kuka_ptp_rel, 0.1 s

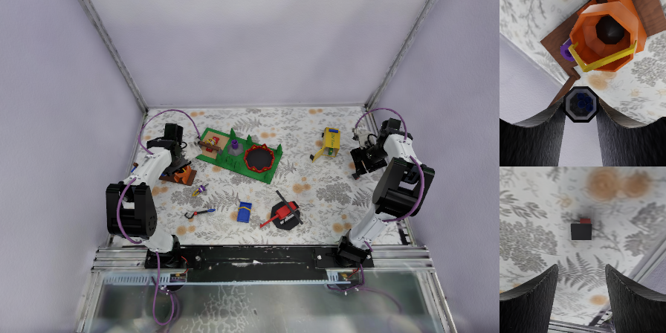R joints -23 104 76 -52 -10 -41, 323 -434 84, 24 9 -97, 34 -94 -1, 56. L joints -3 91 64 -45 -14 52, 326 356 116, 34 23 -91, -72 -55 -41, 32. Camera -170 14 965, 51 2 -86, 0 -100 -2

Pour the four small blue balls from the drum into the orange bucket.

R: GRIP(55.0)
L: PTP_REL {A1 -0.01, A2 -0.08, A3 -0.06, A4 -0.01, A5 -0.03, A6 0.00}
L: GRIP(0.0)
